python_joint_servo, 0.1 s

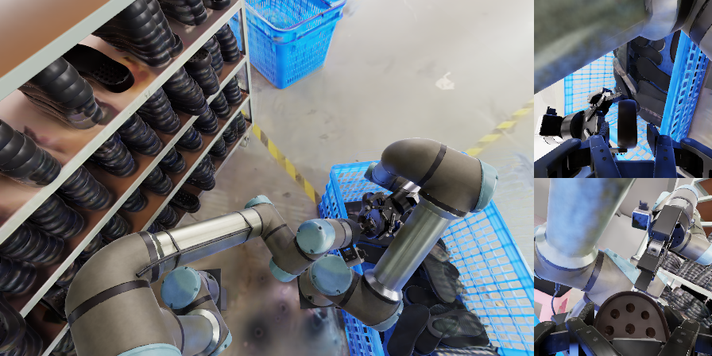R joints -127 -136 -111 70 -110 157, 137 -378 578, -53 84 -6, 75 50 42, 85. L joints -151 -87 -129 -12 84 -76, 117 -337 620, 22 -63 -75, -13 74 -66, 50. Camera -117 -40 1452, 47 -2 -88, -8 -100 -2
right.servo_j([-2.218, -2.370, -1.937, 1.226, -1.919, 2.738])
right.gripper.move(0.085)
left.servo_j([-2.641, -1.520, -2.259, -0.209, 1.468, -1.320])
left.gripper.move(0.050)

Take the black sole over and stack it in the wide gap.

right.gripper.move(0.075)
left.servo_j([-2.644, -1.557, -2.254, -0.177, 1.471, -1.322])
